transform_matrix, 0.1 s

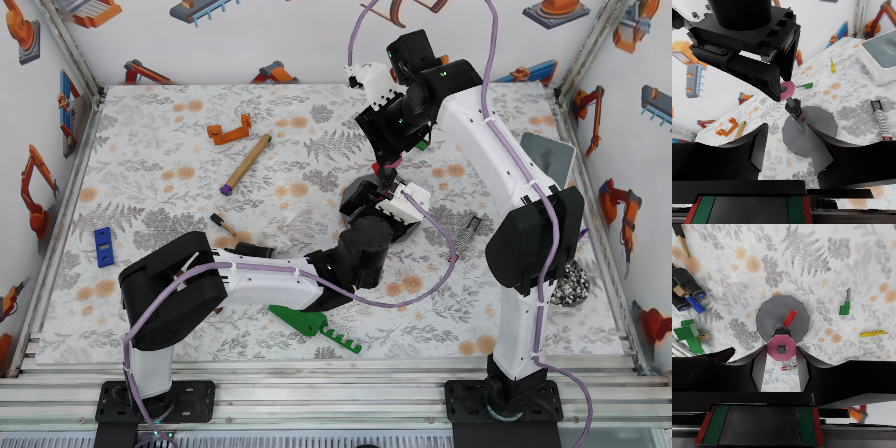R 408 -108 201, 34 35 -87, 72 -69 1, 46. L 325 -87 184, 95 -29 -7, -29 -87 -40, 59. Camera -177 -3 948, 50 -1 -87, 0 -100 1
right matrix: 0.599 0.725 0.341 0.408 0.635 -0.689 0.350 -0.108 0.489 0.007 -0.872 0.201; gripper: 0.046
left matrix: -0.054 -0.294 0.954 0.325 -0.408 -0.866 -0.290 -0.087 0.911 -0.405 -0.073 0.184; gripper: 0.059

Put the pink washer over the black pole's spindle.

right matrix: 0.597 0.727 0.341 0.407 0.635 -0.687 0.352 -0.108 0.490 0.006 -0.872 0.191; gripper: 0.000
left matrix: -0.054 -0.294 0.954 0.325 -0.408 -0.866 -0.290 -0.087 0.912 -0.405 -0.073 0.184; gripper: 0.060
